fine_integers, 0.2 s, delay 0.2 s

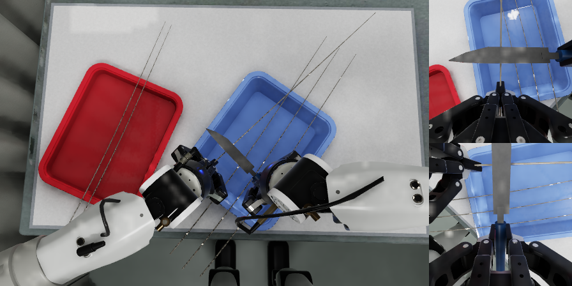R 317 30 182, 8 16 -98, 71 -70 -6, 16. L 349 125 149, 32 -29 -90, -72 -69 -4, 2. Camera 290 113 837, 15 1 -99, 2 -100 -1
31692,3011,18180,-27846,-11622,-2042,1567,34943,12470,14928,26930,-11653,6293,232

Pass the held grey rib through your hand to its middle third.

30822,3993,16984,-27836,-11649,-2037,0,34953,12479,14942,26933,-11648,6284,0
